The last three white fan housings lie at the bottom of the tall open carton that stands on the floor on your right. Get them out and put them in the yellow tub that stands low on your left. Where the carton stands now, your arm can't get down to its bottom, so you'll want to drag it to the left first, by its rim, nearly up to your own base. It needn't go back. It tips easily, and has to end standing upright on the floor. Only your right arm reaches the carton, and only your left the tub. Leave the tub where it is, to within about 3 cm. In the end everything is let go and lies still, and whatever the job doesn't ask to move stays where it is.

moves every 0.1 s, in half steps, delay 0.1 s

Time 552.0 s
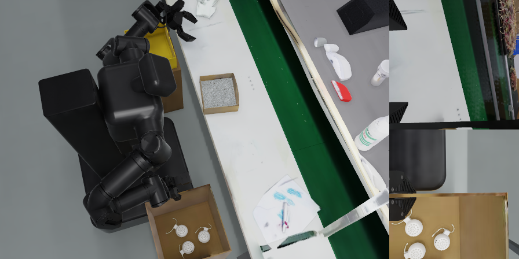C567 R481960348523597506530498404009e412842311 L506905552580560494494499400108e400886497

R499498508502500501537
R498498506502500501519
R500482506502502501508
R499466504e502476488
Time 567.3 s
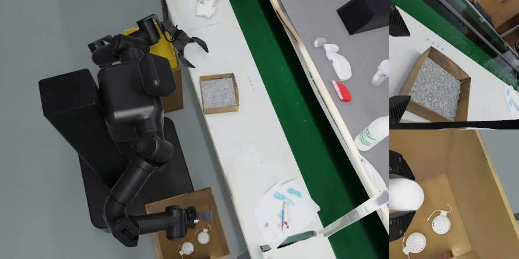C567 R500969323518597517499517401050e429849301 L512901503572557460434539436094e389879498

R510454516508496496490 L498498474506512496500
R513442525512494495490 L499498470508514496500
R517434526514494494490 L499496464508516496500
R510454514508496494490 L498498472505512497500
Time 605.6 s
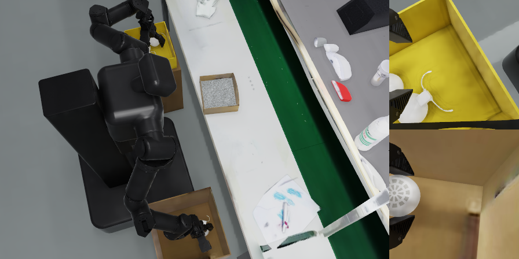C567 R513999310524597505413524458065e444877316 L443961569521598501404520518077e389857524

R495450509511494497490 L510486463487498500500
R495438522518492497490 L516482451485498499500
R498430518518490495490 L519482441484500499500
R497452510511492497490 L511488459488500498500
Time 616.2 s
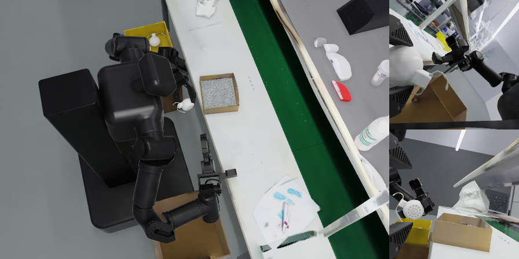C567 R512899405490496599516599506086e457867302 L492913449532512406421558480065e406882510

R521486467499508502500 L482514563522494503490
R509486480 L478516567524494504490
R505486485 L481516565522494503490e468470513
R503492490 L478516562520496504490e474472510
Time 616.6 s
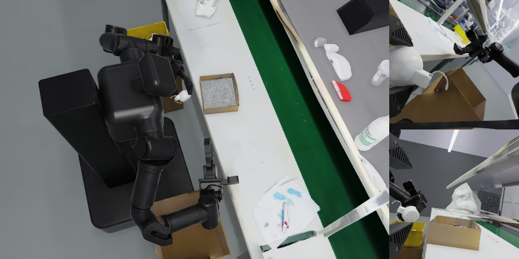C567 R516895399494495600515599506086e456864300 L488916462535528411420559487065e399874516

Re499504504 L477518566522496505490
Re498506506 L477520564522496505490
L476520562521496507490
L471520562523498507490
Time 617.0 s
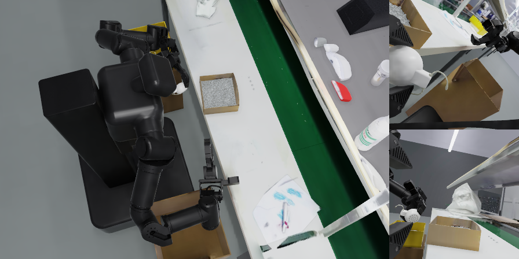C567 R516895398494495600515599506086e456864300 L483920474536542417419558493065e394868519

L474518561521498507490
L472518560521498507490
L469522564521500507490
L472518560519500506490
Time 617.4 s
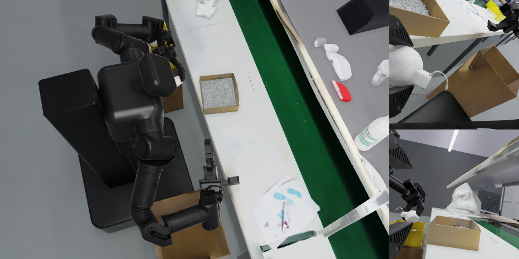C567 R516895398494496600515599505086e456864300 L477925487535556425416554501065e391863521

L470518562520498509490
L465518562522498509490
L466516558521500507490
L467514557519500506490
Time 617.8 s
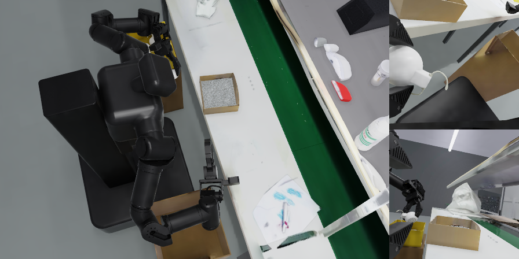C567 R516895398494496600515599505086e456864300 L471929499531569434413548509065e388859522

L463514562521498507490
L464514558519498506490
L465514556518500508490
L462516559520500509490
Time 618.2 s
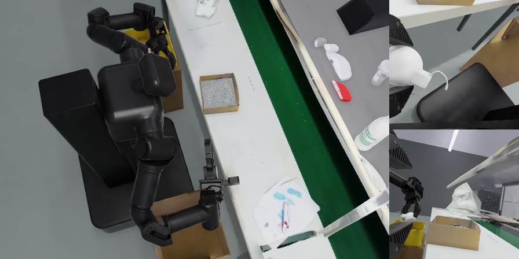C567 R516895398494496600515599505086e456864300 L463932511528579445411542515065e386856521

L463512557520500509490
L461514557520498509490
L460516559520500509490
L464516553518500510490
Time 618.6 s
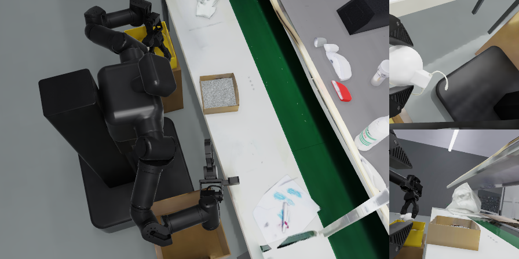C567 R516895398494496600515599505086e456864300 L455936522522588457408533521065e384855520

L465518556519498512490
L463522557520498515490
L464520553517500514490
L466522552516500516490
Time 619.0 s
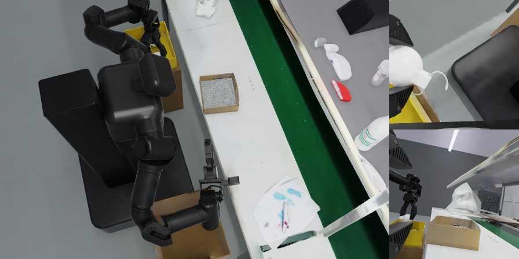C567 R516895398494496600515599505086e456864300 L447941533513595470405521525065e383854520

L467528557519500519490
L474526548518498516490
L475530544515498519490
L475534544514500521490
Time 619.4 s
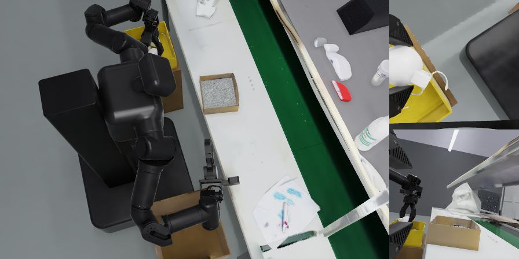C567 R516895398494496600515599505086e456864300 L441947544501598483404505526065e385854522

L479532539513500519490
L483530526510498514490
L489526520507498511490
L493522515504500508490
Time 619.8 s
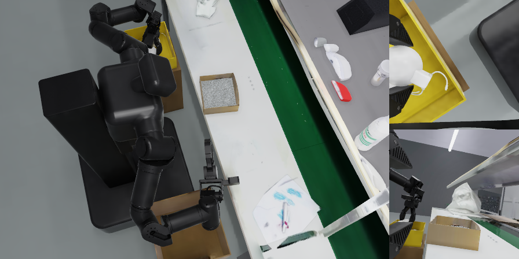C567 R516895398494496600515599505086e456864300 L436953551488599491404491525065e389855525

L496518513504500506490
L495516509503500505490
L498512508503500505490
L498510508
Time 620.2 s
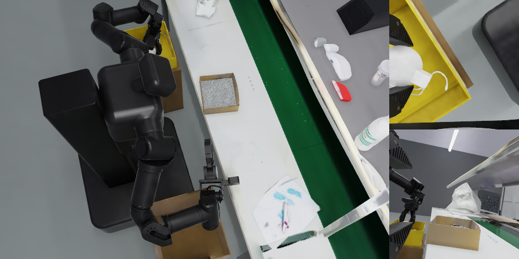C567 R516895398494496600515599505086e456864300 L435957553484599494404486525065e392856526

L498508506501500503490
L498508508501498503490
L499508508503498503490
L498508506
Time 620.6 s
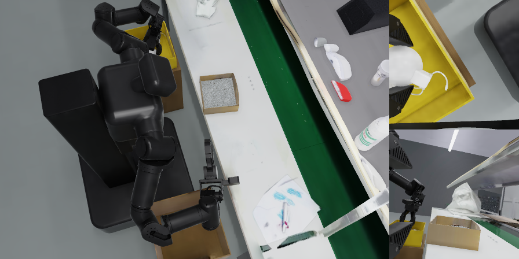C567 R516895398494496600515599505086e456864300 L435959555482598495404484525065e393856527

L499502504
hold
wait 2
L501520496
L503542490
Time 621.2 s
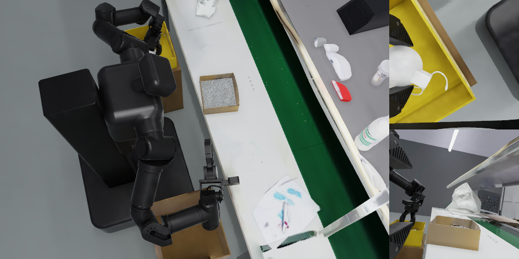C567 R516895398494496600515599505086e456864300 L435961555481598496405483524065e394857527

L500558487
L499564489
L501564492
L502562494
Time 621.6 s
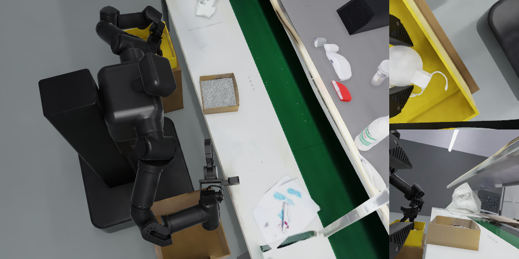C567 R516895398494496600515599505086e456864300 L435972554481598496405483525065e398861527

L501546496
L501532498
L503516499499500502514
L501504498499500502513
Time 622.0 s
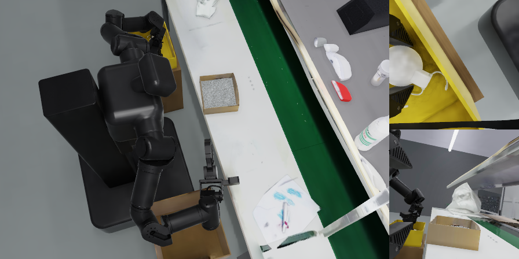C567 R516895398494496600515599505086e456864300 L435981554481598496405483524066e402865527

L501500498500500500511
L499500497500500500505
L504474499
L510448501
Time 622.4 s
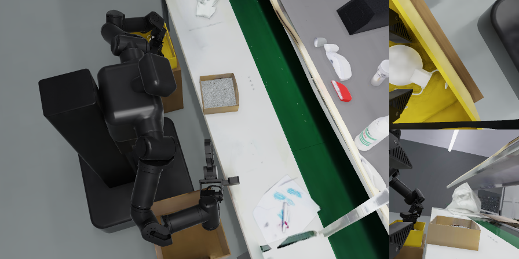C567 R516895398494496600515599505086e456864300 L435980553481598495405482524077e402865527

L509422511
L505408512
L497402516
L491402516
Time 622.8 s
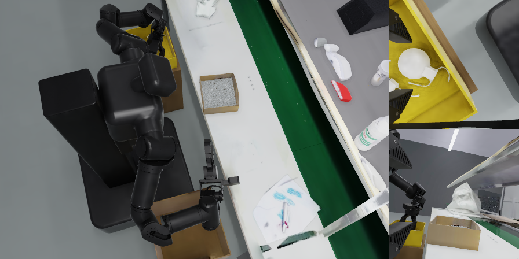C567 R516895398494496600515599505086e456864300 L436961554481598495405482524077e395857528

L488404517
L490406518
L491424514
L492442512
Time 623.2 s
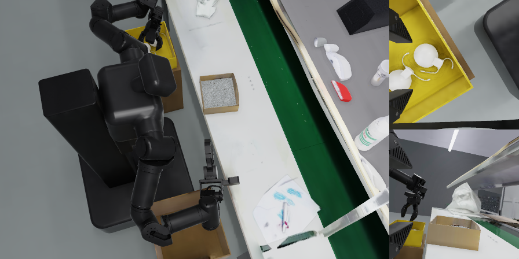C567 R516895398494496600515599505086e456864300 L435945557481598495405482524077e390851528

L494470506
L497490503e497488503
hold
hold
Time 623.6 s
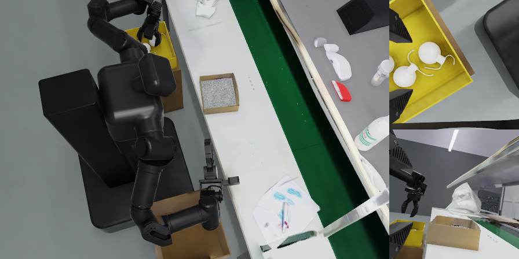C567 R516895398494496600515599505086e456864300 L434939558481598496405482524077e388849528

hold
hold
hold
hold
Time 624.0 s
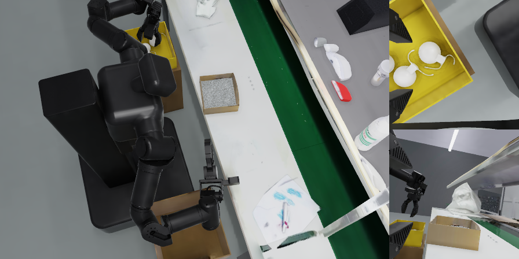C567 R516895398494496600515599505086e456864300 L434939558481598496405482524077e388848528

hold
hold
hold
hold
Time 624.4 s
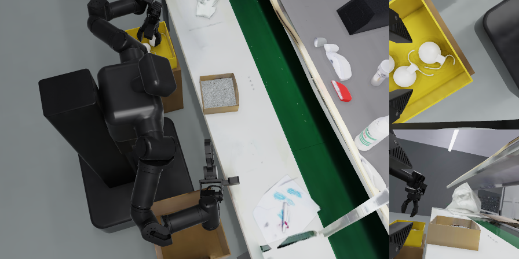C567 R516895398494496600515599505086e456864300 L434939558481598496405482524077e388848528

hold
hold
hold
hold
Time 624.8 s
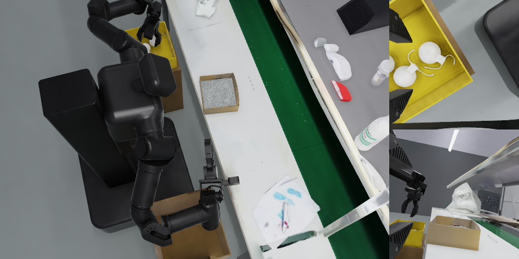C567 R516895398494496600515599505086e456864300 L434939558481598496405482524077e388848528

done
